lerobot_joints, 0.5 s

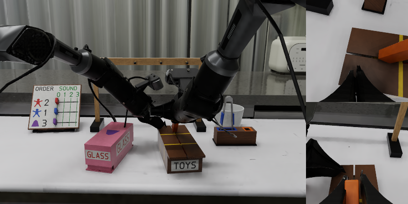R joints 34 108 -47 37 -38 -19, 432 -99 111, 90 16 -40, 17 -99 0, 12. L joints -24 140 -112 -49 45 77, 487 -51 62, 22 -66 -72, -95 -31 -1, 0. Camera -271 -71 323, 97 5 -25, 5 -100 0
{"right_j1.pos": 34.2, "right_j2.pos": 108.4, "right_j3.pos": -47.0, "right_j4.pos": 36.8, "right_j5.pos": -37.6, "right_j6.pos": -19.2, "right_grip.pos": 12, "left_j1.pos": -23.9, "left_j2.pos": 140.5, "left_j3.pos": -112.2, "left_j4.pos": -48.8, "left_j5.pos": 44.6, "left_j6.pos": 76.7, "left_grip.pos": 0}

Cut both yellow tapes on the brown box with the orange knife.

{"right_j1.pos": 34.4, "right_j2.pos": 107.9, "right_j3.pos": -46.1, "right_j4.pos": 37.3, "right_j5.pos": -37.4, "right_j6.pos": -19.1, "right_grip.pos": 0, "left_j1.pos": -24.0, "left_j2.pos": 141.0, "left_j3.pos": -112.8, "left_j4.pos": -48.0, "left_j5.pos": 45.3, "left_j6.pos": 76.1, "left_grip.pos": 0}
